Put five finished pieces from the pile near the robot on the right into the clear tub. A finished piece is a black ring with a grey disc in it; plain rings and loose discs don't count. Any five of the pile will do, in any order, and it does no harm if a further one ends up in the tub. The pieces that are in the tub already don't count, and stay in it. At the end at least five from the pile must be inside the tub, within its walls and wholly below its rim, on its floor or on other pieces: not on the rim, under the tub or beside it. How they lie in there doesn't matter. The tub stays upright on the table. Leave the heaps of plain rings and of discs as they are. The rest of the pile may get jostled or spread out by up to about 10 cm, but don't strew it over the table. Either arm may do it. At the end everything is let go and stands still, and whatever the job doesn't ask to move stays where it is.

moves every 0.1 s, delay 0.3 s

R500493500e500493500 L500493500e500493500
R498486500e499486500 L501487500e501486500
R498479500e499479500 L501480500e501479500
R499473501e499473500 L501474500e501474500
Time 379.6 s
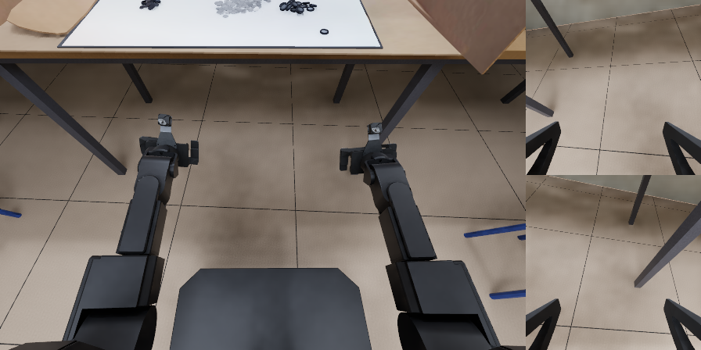C560 R571633349508554583599485501099e579606232 L433628353488552585598517503099e428606235

R500469500e500469500 L500469500e501469500
R499465500e500465500 L500465500e500465500
R499461501e500461500 L500462501e501461500
R499458501e499457500 L501459501e501458500
R499458502e499453500 L501458501e501454500
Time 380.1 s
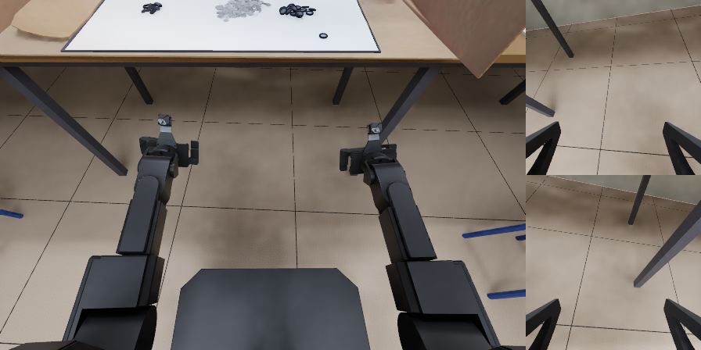C560 R572632349508555583599484501099e579607232 L432628352488553584598517503099e428606235

R500457502e499450500 L500458502e502450500
R500458501e498446500 L499457502e501446500
R501458501e497442499 L498456502e502442500
R501458502e496439499 L498455503e503438499
R500458502e494435499 L498455503e505435499
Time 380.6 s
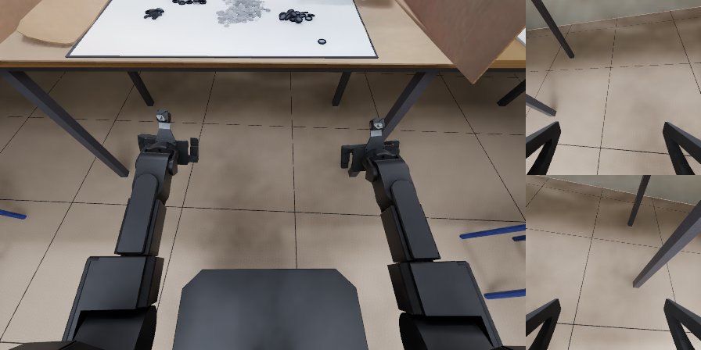C560 R571628349508556583599485501099e580606232 L433624352488554583599517503099e428606235

R500464502e493439499 L498461504e506438499
R499469503e491442499 L498467505e507441499
R500468502e491438499 L498466504e507438499
R501471502e491441499 L498468503e507440499
R500467502e491437499 L498464504e507436499
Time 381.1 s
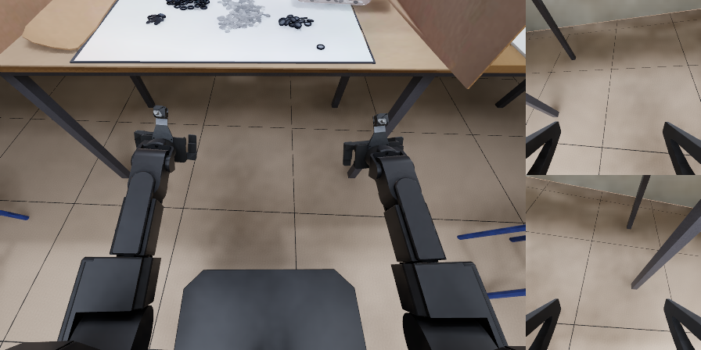C560 R571625349508555583599485501099e581606232 L433620352488553584599517503099e427606235

R501470502e491440499 L498469503e507439499
R500466502e491436499 L498464504e507435499
R501469502e491439499 L498467504e507438499
R500472503e491442499 L498470504e507441499
R501469502e491438499 L498466504e507438499
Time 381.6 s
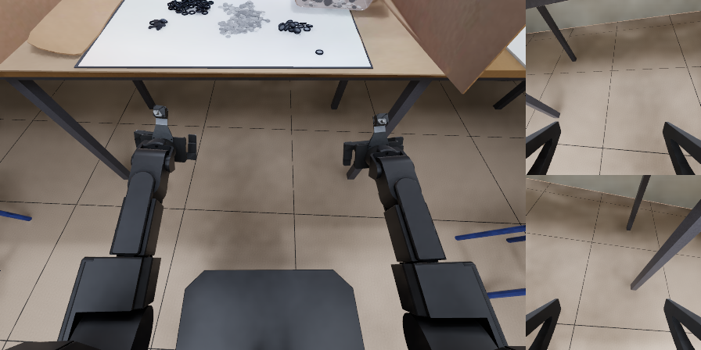C560 R571625348508556583599485501099e581606232 L433621352488553584599517503099e427606235

R501471502e491441499 L498469503e507441499
R500467502e491437499 L498464504e507437499
R501470502e491440499 L498468503e507440499
R500466502e491436499 L498464504e507436499
R501470502e491439499 L498467504e507439499
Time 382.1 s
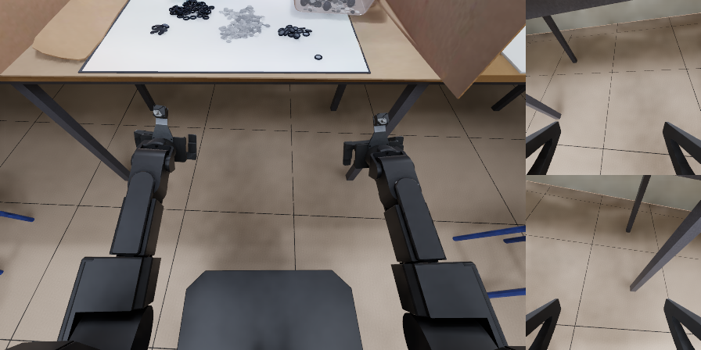C560 R571625349508555583599485501099e581606232 L433621352488553584599517503099e427606235

R500472503e491442499 L498470504e507442499
R501469502e491438499 L498466504e507438499
R501471502e491441499 L498469503e507441499
R501467502e491437499 L498465503e507437499
R501470502e491440499 L498468503e507440499
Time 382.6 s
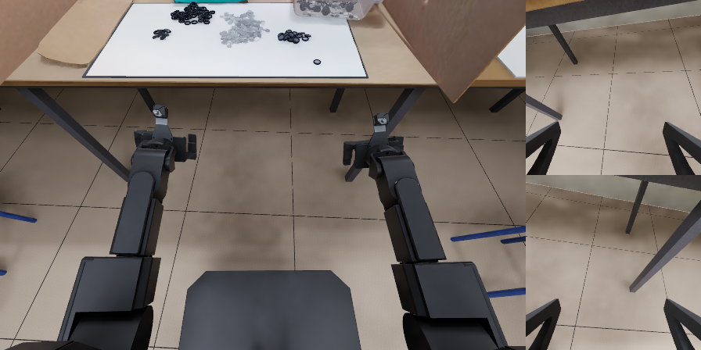C560 R571624349508555583599485501099e581606232 L433620352488553584599517503099e427606235

R501466502e491436499 L498464504e507436499
R501470502e491439499 L498467503e507439499
R501473503e491442499 L498470504e507442499
R501469502e491438499 L498466504e507438499
R501471501e491441499 L498469503e507441499
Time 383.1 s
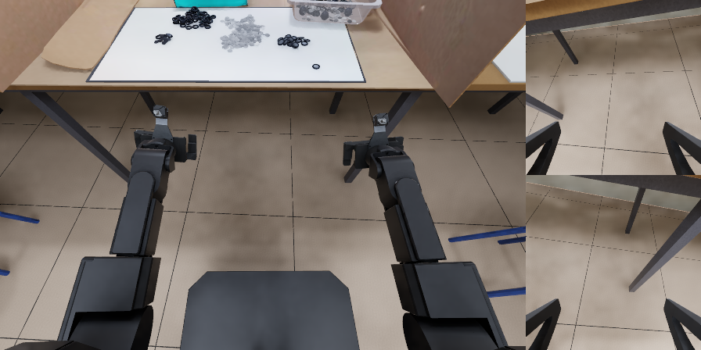C560 R571625349508555583599485501099e581606232 L433621352488554584599517503099e427606235

R501467502e491437499 L498465503e507437499
R501471502e491440499 L498469503e507440499
R501467502e491436499 L498465503e507436499
R501470502e491439499 L498468503e507439499
R501473502e491442499 L498470504e507442499
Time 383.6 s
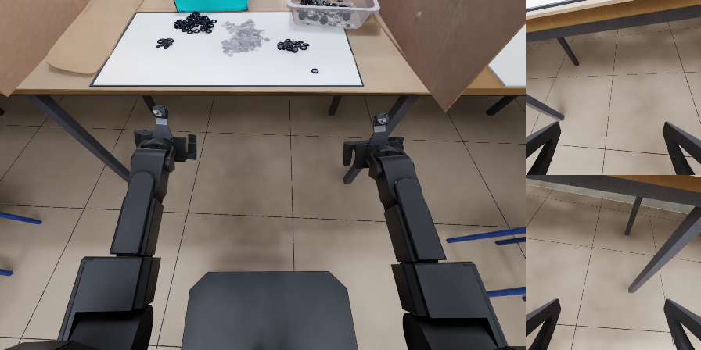C560 R571624349508555583599485501099e581606232 L433620352488553584599517503099e427606235

R501469502e491438499 L498467503e508438499
R501471502e491441499 L498469503e507441499
R500467502e491437499 L498465503e507437499
R501470502e491440499 L498469503e508440499
R500466502e491436499 L498465503e508436499
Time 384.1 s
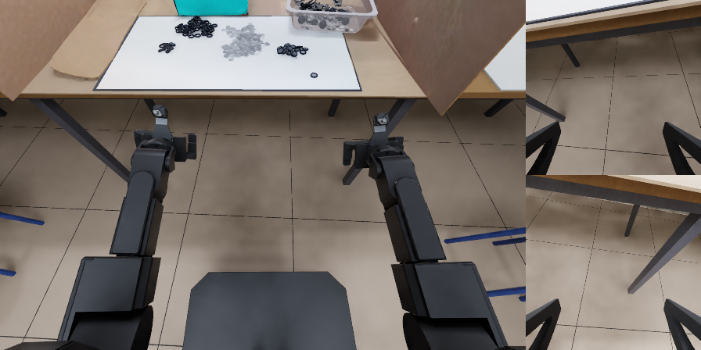C560 R571624349508555583599485501099e581606232 L433620352488553584599517503099e427606235

R501470502e491439499 L498468503e507439499
R500472503e491442499 L498470504e508442499
R501469502e491438499 L498467503e507438499
R501471502e491441499 L498469503e507441499
R501467502e491437499 L498465503e508437499
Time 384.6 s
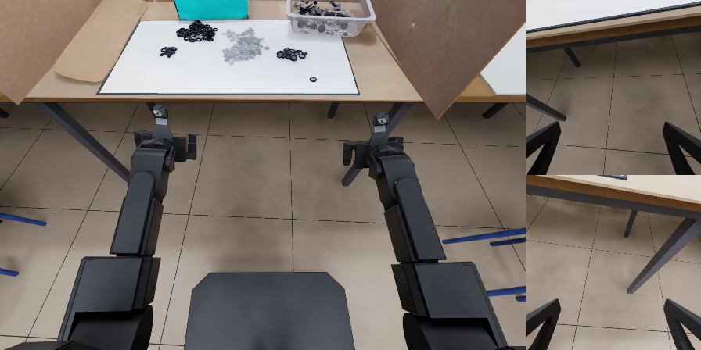C560 R571624349508555583599485501099e581606232 L433620352488553584599517503099e427606235

R501470502e491440499 L498469503e507440499
R500466502e491436499 L498464504e507436499
R501470502e491439499 L498468503e507439499
R500473503e491442499 L498470504e508442499
R501469502e491438499 L498466504e508438499
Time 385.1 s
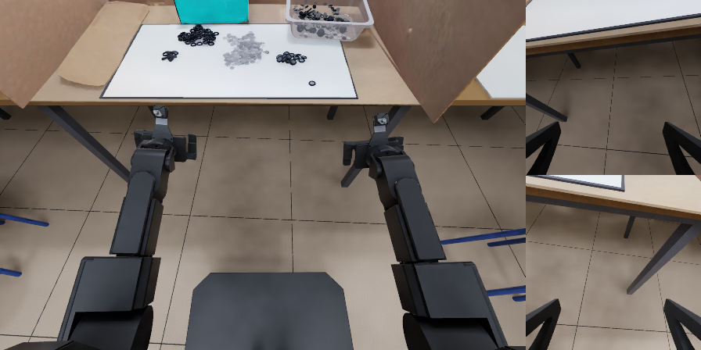C560 R571625349508556583599485501099e581606232 L433621352488553584599517503099e427606235

R501471501e491441499 L497469503e507441499
R501467502e491437499 L498465503e507437499
R501471502e491440499 L498469503e507440499
R501467502e491436499 L498465503e508436499
R501470502e491439499 L498468503e508439499
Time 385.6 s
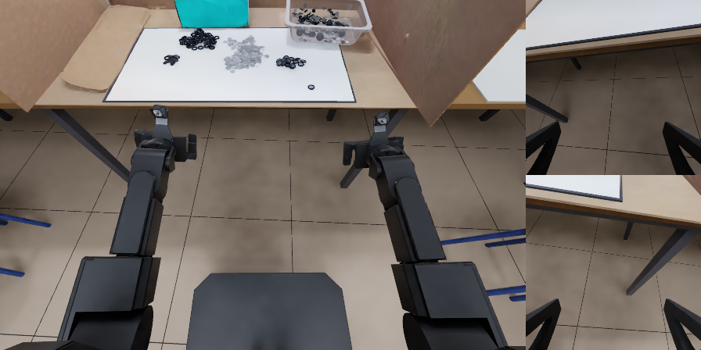C560 R571624349508555583599485501099e581606232 L433620352488553584599517503099e427606235

R501473502e491442499 L498470504e508442499
R501469502e491438499 L497467503e507438499
R501471502e491441499 L497469503e507441499
R501467502e491437499 L498465503e508437499
R501470502e491440499 L497469503e507440499
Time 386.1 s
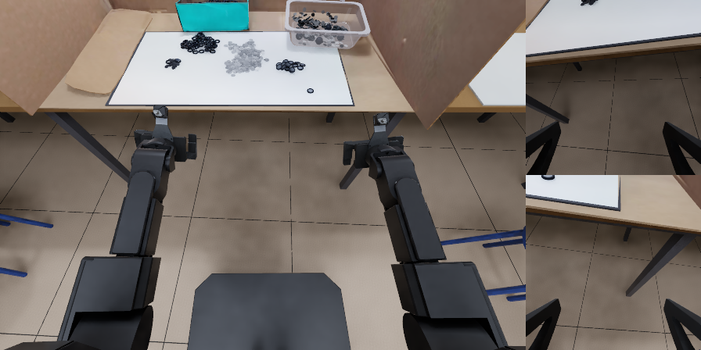C560 R571624349508555583599485501099e581606232 L433620352488553584599517503099e427606235

R501466502e491436499 L497465503e508436499
R501470502e491439499 L497468503e508439499
R501473503e491442499 L497471504e508442499
R501469502e491438499 L497467503e508438499
R501471502e491441499 L497469503e507441499
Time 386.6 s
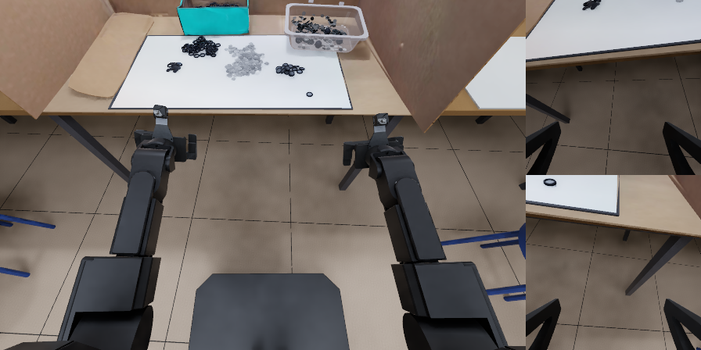C560 R571625349508555583599485501099e581606232 L433620352488553584599517503099e427606235

R501467502e491437499 L497465503e507437499
R501470502e491440499 L497469503e507440499
R501466502e491436499 L497465503e508436499
R501470502e491439499 L497468503e508439499
R501473503e491442499 L497471504e508442499
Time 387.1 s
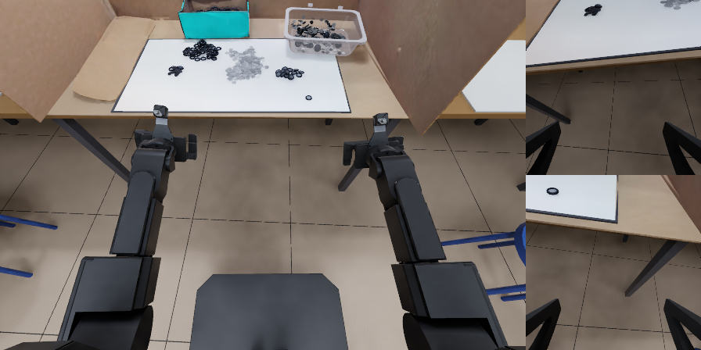C560 R571624349508555583599485501099e581606232 L433620352488553584599517503099e427606235

R501469502e491438499 L497467503e507438499
R501471501e491441499 L497469503e507441499
R501468502e491438499 L498466503e508438499
R501472502e491441499 L497470503e508441499
R501475502e491444499 L497473503e508444499
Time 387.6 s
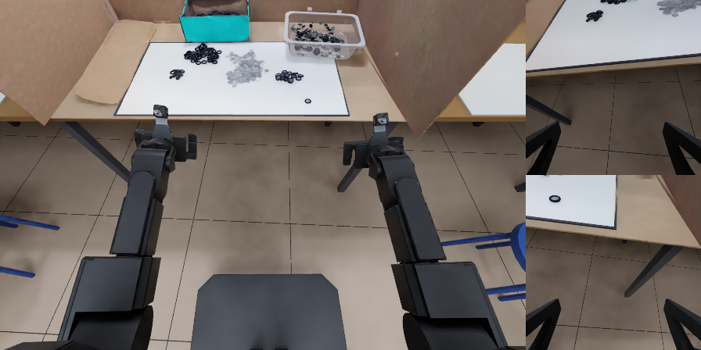C560 R571624349508555583599485501099e581606232 L433620352488553584599517503099e427606235

R501478502e491447499 L497476503e508447499
R501481501e491450499 L498479502e508450499
R500482501e491453499 L498481501e507453499
R500481500e492456499 L498482501e507456499
R500481500e493459499 L499481501e507459499
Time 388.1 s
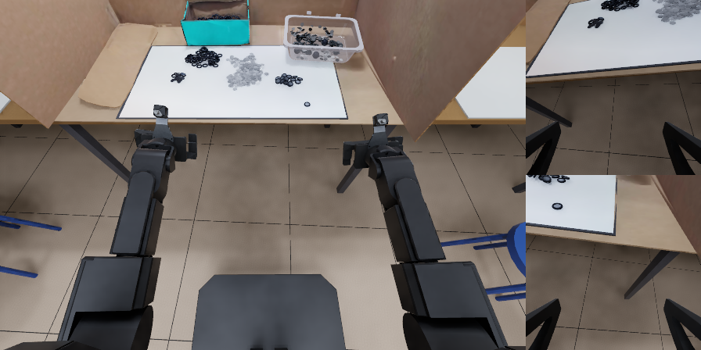C560 R571625349507554584599485501099e581606232 L433620352489552585599517503099e427606235

R500482500e493462499 L498482501e506461499
R499484500e493465499 L497481501e505464499
R499484500e493467499 L498482500e505467499
R498483500e495470499 L500482500e505470499
R500482500e497472499 L503483500e505473499
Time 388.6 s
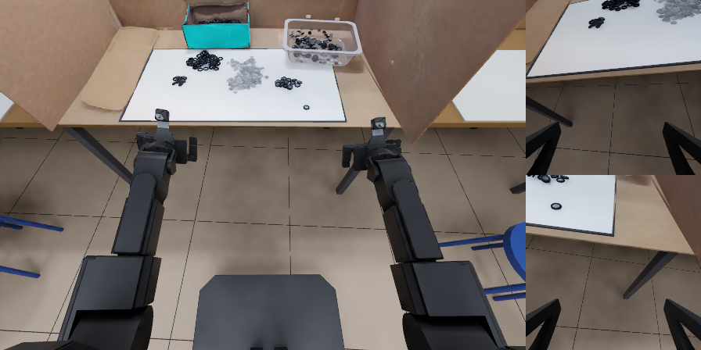C560 R572629349508554584599484501099e580606232 L432624353488552584598518503099e427606235

R500483500e498475499 L504484500e505476499
R500483500e498478499 L503484500e504478499
R499484500e498481500 L501484500e502481499
R500485500e499484500 L500486500e501484499
R500488500e499487500 L501489500e501487499
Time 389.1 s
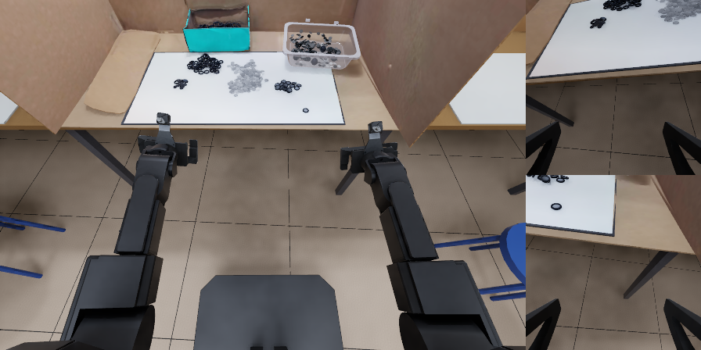C560 R571632349508555583599484501099e579606232 L432627353488552584598518503099e428606235

R500491501e499489500 L501492500e501490499
R500494501 L501495500
R499496501 L501497500
R499498500 L501498500
R499498501
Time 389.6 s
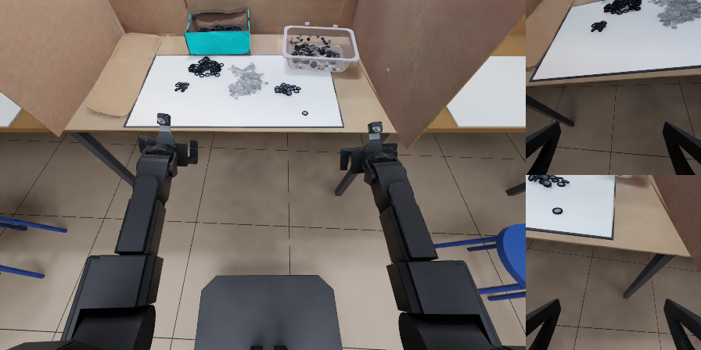C560 R572632349508555583599484501099e579607232 L432627353488552584598517503099e428606235

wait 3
R498497490498499501500
R496496480496499501500
R494492461493497502500
R493491447490496503500
R494486440490496503500
R497482440489496502500
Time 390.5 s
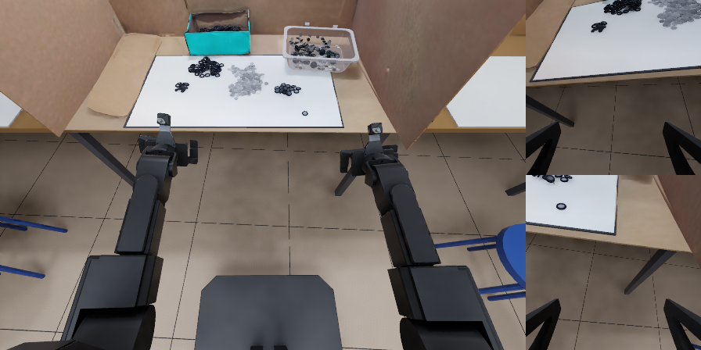C560 R570632344506560580599486503099e579606228 L432627353488552584598517503099e428606235

R497480442490496502500
R494480442490495503500
R496484448491495502500
R498485456493496501500
R500488469495498500500
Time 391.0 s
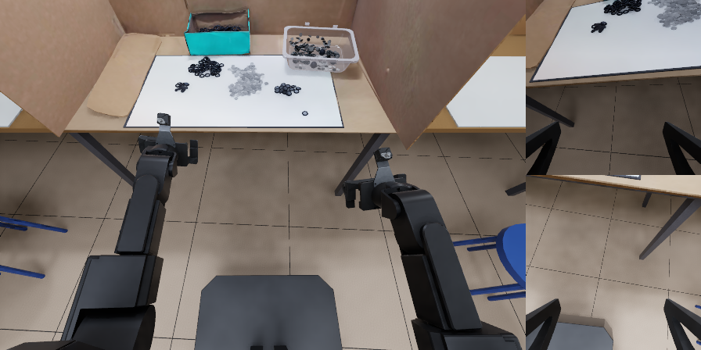C560 R564629314495578563599496512099e582604208 L432627353488552584598517503099e428606235

R500491479498498500500
R501494490
R504497495
R504497498
R503498498
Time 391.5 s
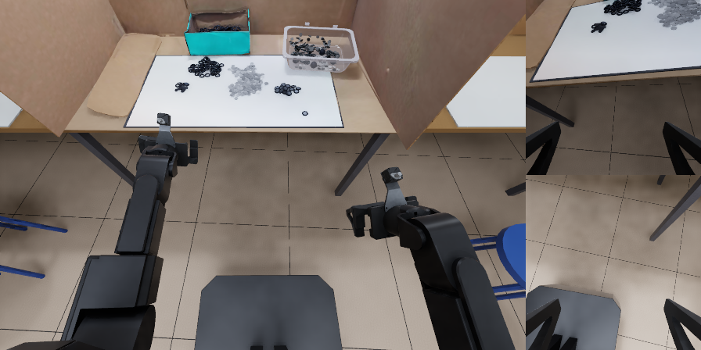C560 R561625297490584554599501517099e584600196 L432627353488552584598517503099e428606235

R503498498
R503498498
R502498498
R501499499
hold
hold
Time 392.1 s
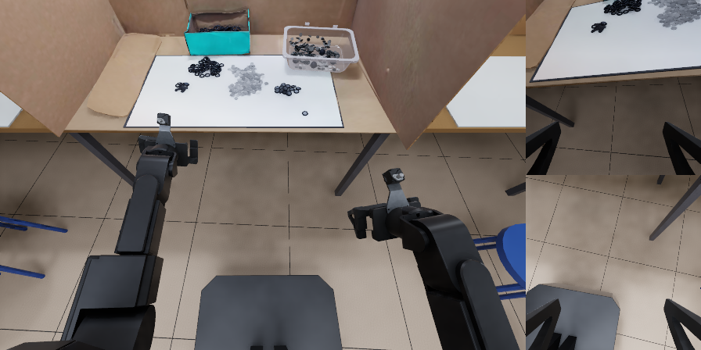C560 R562624296490584554598500518099e585600195 L432627353488552584598517503099e428606235

B505501500
B510503500
B514504500
B518505500
B519506500
B519506500
B519506500
B519506500
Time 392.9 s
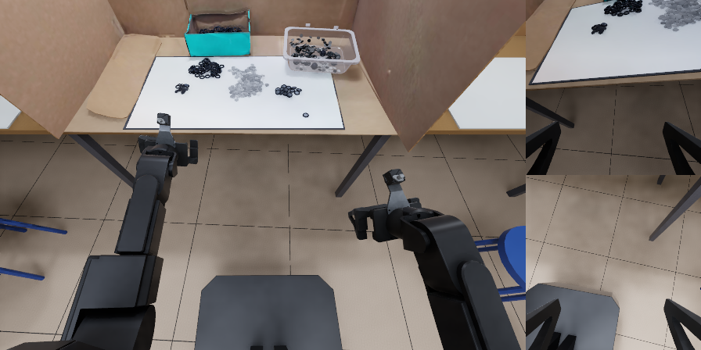C560 R562625296490584553598500518099e585599195 L432627353488552584598517503099e428606235

B519506500
B519506500
B519506500
B520506500
B520506500
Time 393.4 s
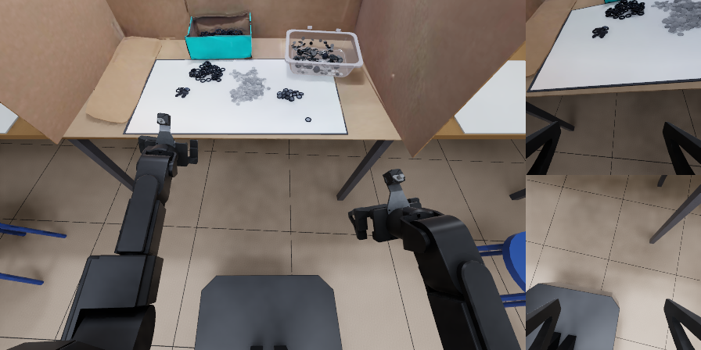C560 R562625296490584553598500518099e585599195 L432627353488552584598517503099e428606235

B520506500
B519506500
R500498500 B519506500
B519506500
B519506500
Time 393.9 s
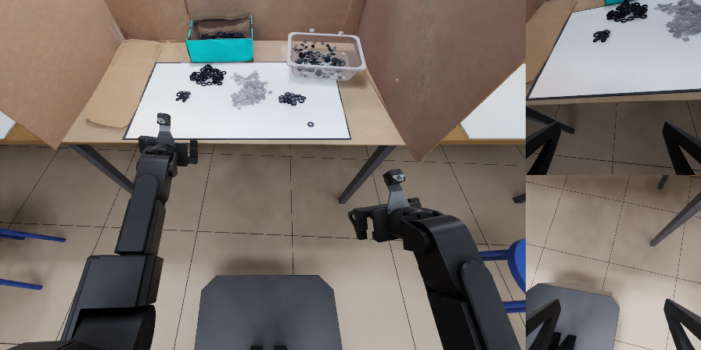C560 R562625296490584553598500518099e585599195 L432627353488552584598517503099e428606235

B519506500
B519506500
B519506500
B519506500
B519506500
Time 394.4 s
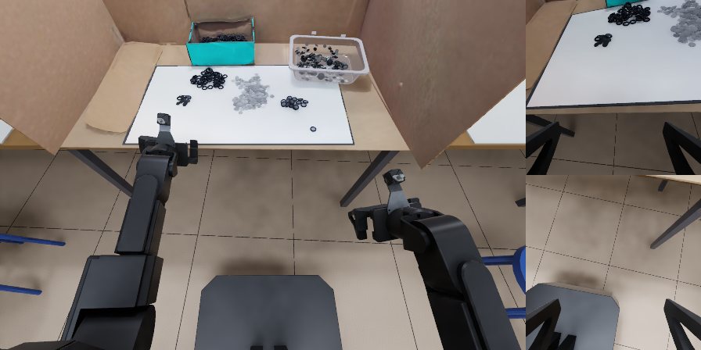C560 R562625296490584553598500518099e585599195 L432627353488552584598517503099e428606235

B519506500
B519506500
B520506500
B520506500
B520506500
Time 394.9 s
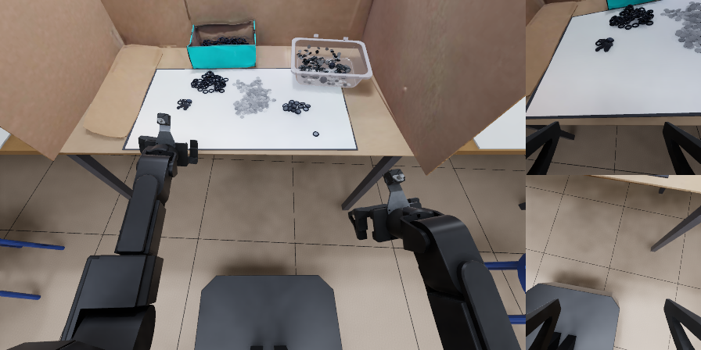C560 R562624296490584553598500518099e585599195 L432627353488552584598517503099e428606235

B519506500
B519506500
B519506500
B519506500
B519506500
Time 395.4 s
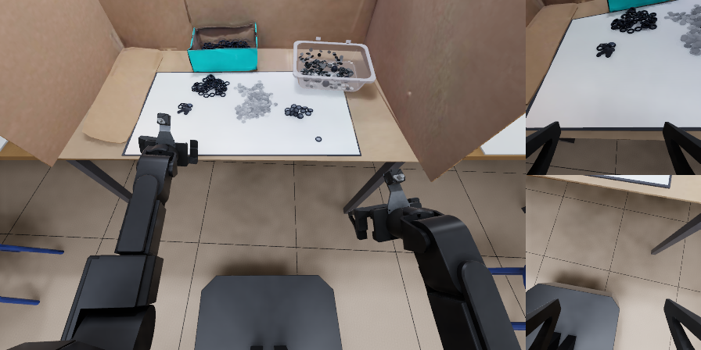C560 R562624296490584554598500518099e585599195 L432627353488552584598517503099e428606235

B519506500
B519506500
B519506500
B519506500
B519506500
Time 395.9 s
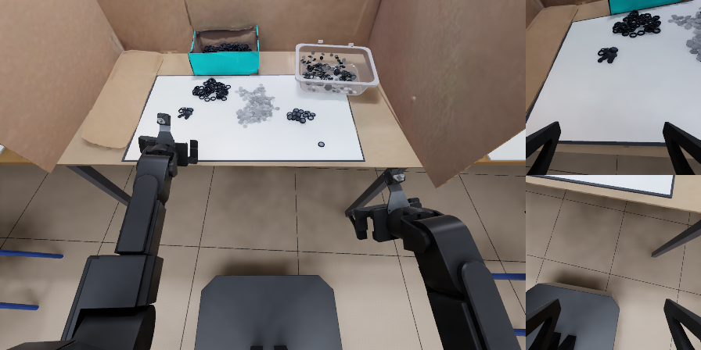C560 R562624296490584554598500518099e585599195 L432627353488552584598517503099e428606235

B520506500
B520506500
B520506500
B519506500
B519506500
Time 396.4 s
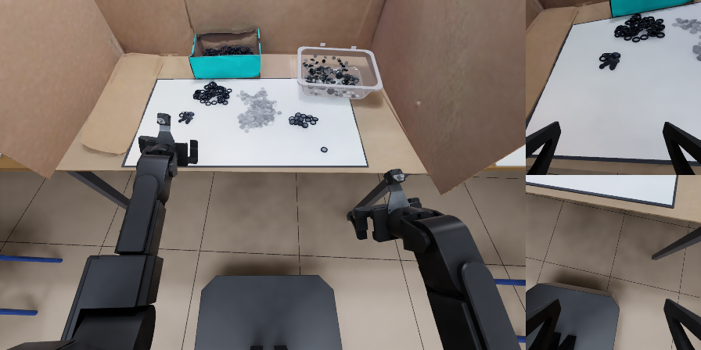C560 R562624296490584554598500518099e585599195 L432627353488552584598517503099e428606235

B519506500
B519506500
B519506500
B519506500
B519506500
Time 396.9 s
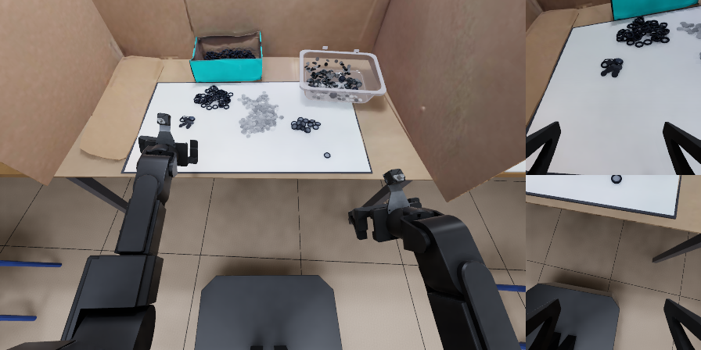C560 R562624296490584554598500518099e585599195 L432627353488552584598517503099e428606235

B519506500
B519506500
B519506500
B520506500
B520506500
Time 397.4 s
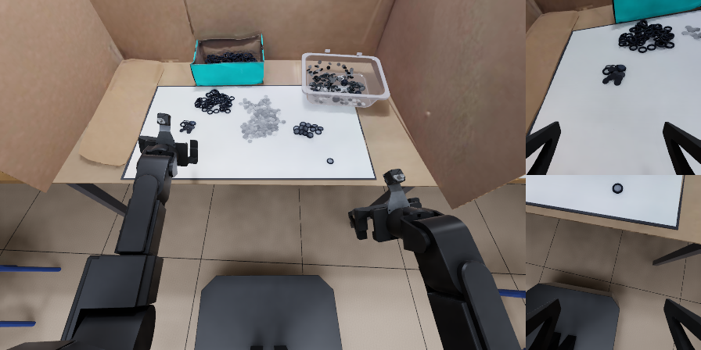C560 R562624296490584554598500518099e585599195 L432627353488552584598517503099e428606235

B520506500
B519506500
B519506500
B519506500
B519506500
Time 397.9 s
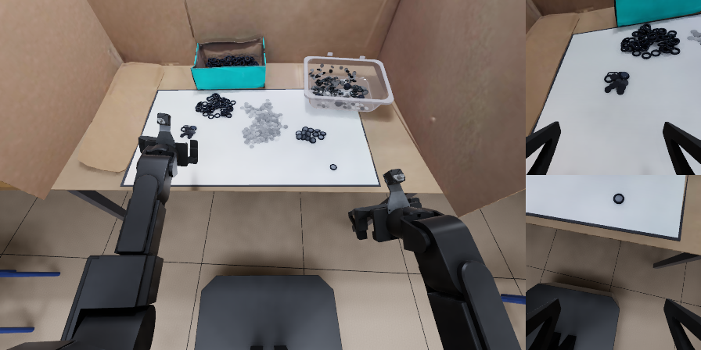C560 R562624296490584554598500518099e585599195 L432627353488552584598517503099e428606235

B519506500
B519506500
B519506500
B519506500
B519506500
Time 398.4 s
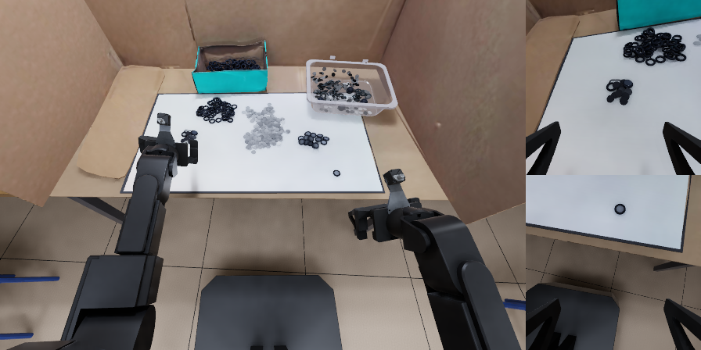C560 R562624296490584554598500518099e585599195 L432627353488552584598517503099e428606235

B519506500
B519506500
B520506500
B520506500
B520506500
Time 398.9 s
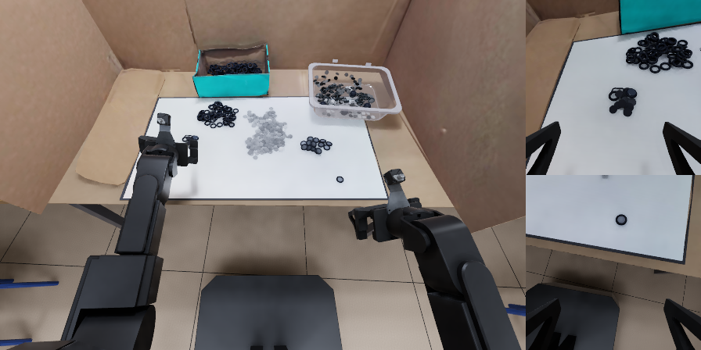C560 R562624296490584554598500518099e585599195 L432627353488552584598517503099e428606235

B519506500
B519506500
B519506500
B519506500
B519506500
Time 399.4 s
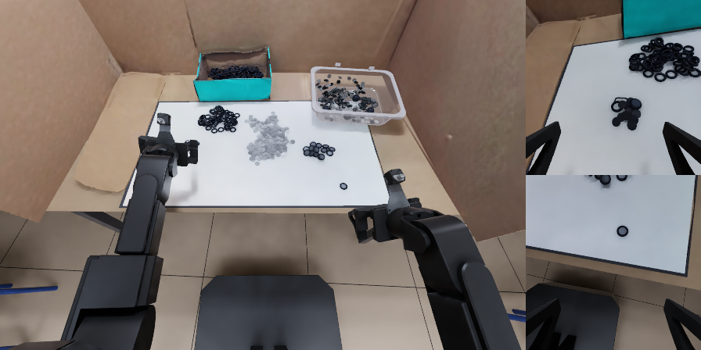C560 R562624296490584554598500518099e585599195 L432627353488552584598517503099e428606235

B519506500
B519506500
B519506500
B519506500
B519506500
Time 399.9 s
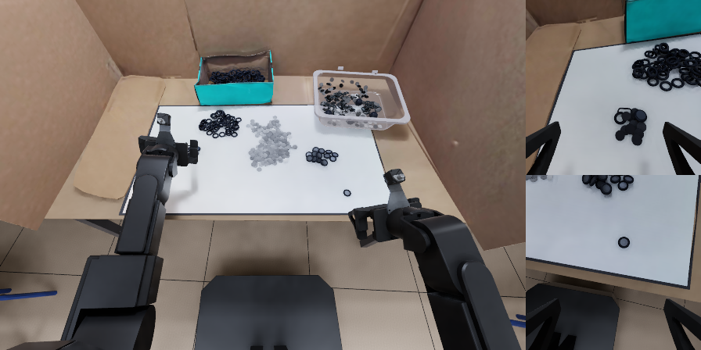C560 R562624296490584554598500518099e585599195 L432627353488552584598517503099e428606235

B520506500
B520506500
B520506500
B519506500
B519506500
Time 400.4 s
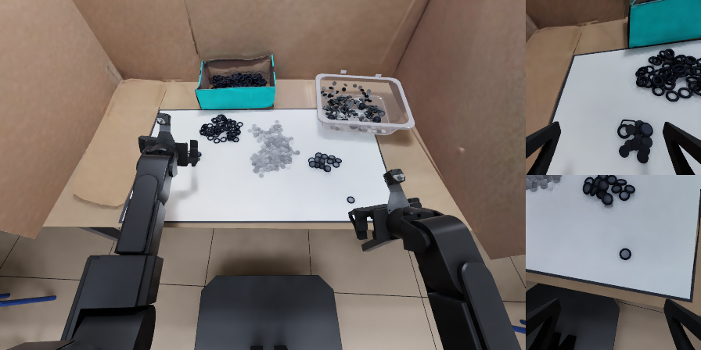C560 R562624296490584554598500518099e585599195 L432627353488552584598517503099e428606235

B519506500
B519506500
B519506500
B519506500
B519506500
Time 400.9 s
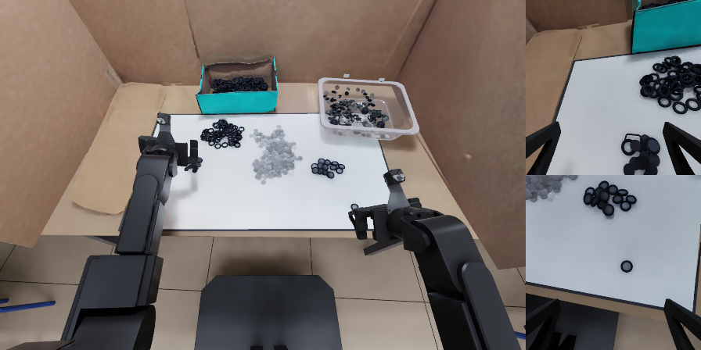C560 R562624296490584554598500518099e585599195 L432627353488552584598517503099e428606235

B519506500
B519506500
B519506500
B520506500
B520506500
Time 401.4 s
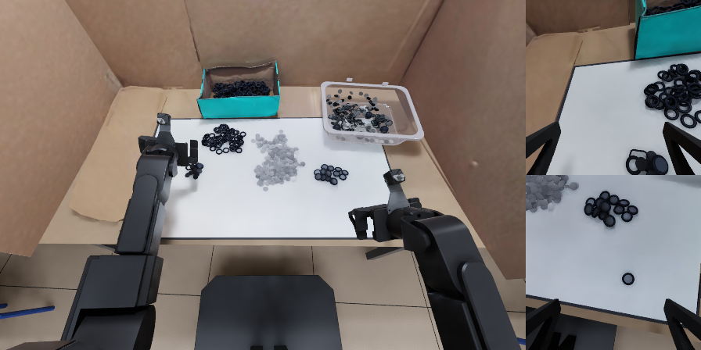C560 R562624296490584554598500518099e585599195 L432627353488552584598517503099e428606235

B520506500
B519506500
B519506500
B519506500
B519506500
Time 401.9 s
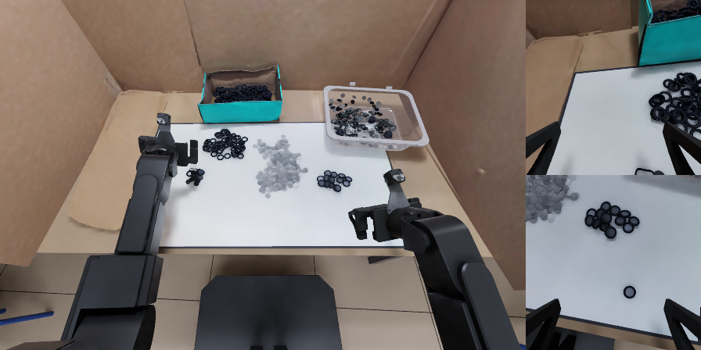C560 R562624296490584554598500518099e585599195 L432627353488552584598517503099e428606235

B519506500
B519506500
B519506500
B519506500
B519506500
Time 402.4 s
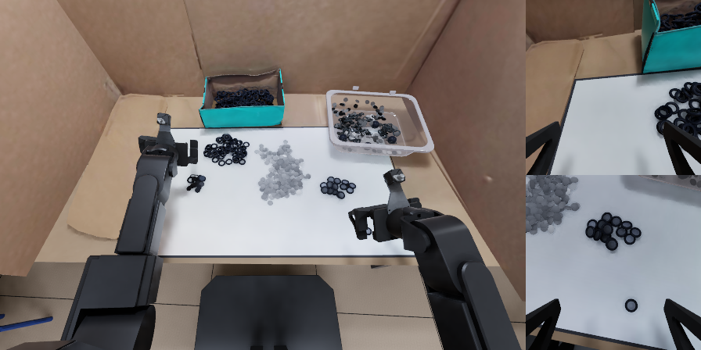C560 R562624296490584554598500518099e585599195 L432627353488552584598517503099e428606235

B519506500
B520506500
B520506500
B520506500
B519506500
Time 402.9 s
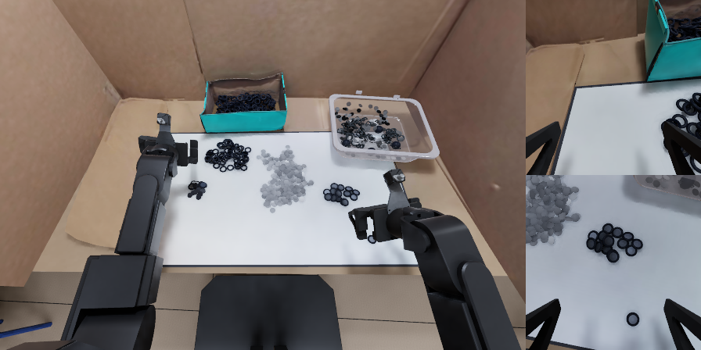C560 R562624296490584554598500518099e585599195 L432627353488552584598517503099e428606235

B519506500
B514504500
B509503500
B505502500
hold
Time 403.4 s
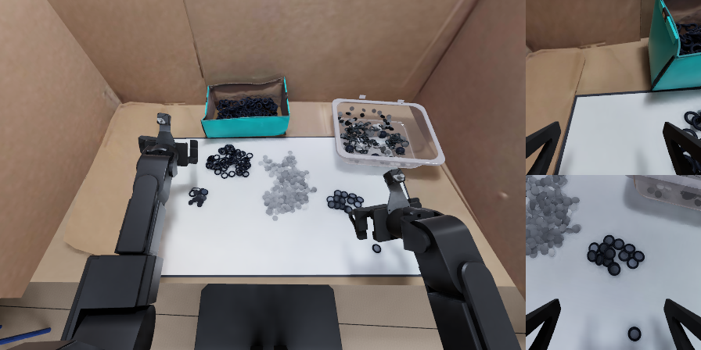C560 R562624296490584554598500518099e585599194 L432627353488552584598517503099e428606234

hold
hold
R502505503497495499460
R504512505494491497460
R508521511490484494460
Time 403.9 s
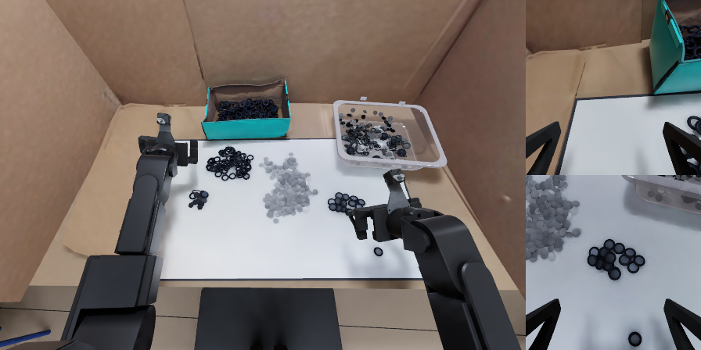C560 R562624296490584554598500518099e587599197 L432627353488552584598517503099e428606235

R503527516487479495467
R505530519489483495483
R502533516491488496500e521494539
R496532511494494498500e509498527
R496528510497497499500
